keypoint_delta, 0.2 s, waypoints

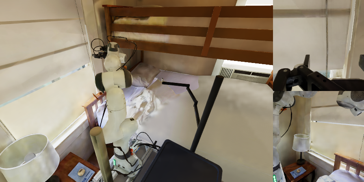R -405 346 1244, -91 0 42, 42 1 91, 88. Camera 1276, 0 53 85, 100 0 0

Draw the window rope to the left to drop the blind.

R500501499501502504497501496
